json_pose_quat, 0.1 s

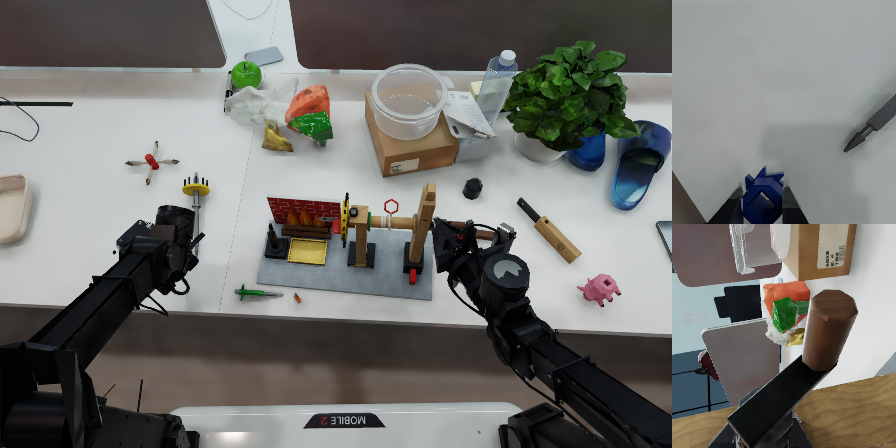R 342 -171 173, 90 37 -23, -25 2 -97, 22. L 322 343 69, 30 38 -88, 79 -62 0, 19. Camera -20 -14 863, 48 3 -88, -2 -100 -4
{"right": {"position": [0.342, -0.171, 0.173], "rotation": [0.535, -0.624, 0.472, -0.317], "gripper": 0.022}, "left": {"position": [0.322, 0.343, 0.069], "rotation": [0.108, -0.871, -0.423, -0.223], "gripper": 0.019}}

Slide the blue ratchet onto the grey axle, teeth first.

{"right": {"position": [0.343, -0.171, 0.173], "rotation": [0.535, -0.625, 0.472, -0.317], "gripper": 0.001}, "left": {"position": [0.323, 0.345, 0.073], "rotation": [0.113, -0.869, -0.424, -0.230], "gripper": 0.000}}
